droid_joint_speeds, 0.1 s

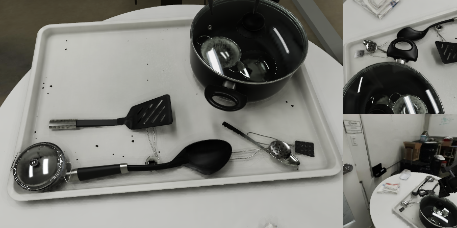R joints 13 125 82 -7 6 22, 503 113 193, 64 4 -76, -14 -98 -17, 74. Camera 901 0 539, -45 0 -89, 0 100 -1

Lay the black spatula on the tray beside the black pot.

[-0.31, 0.01, -0.22, 0.43, -0.18, 0.41, 0.40]
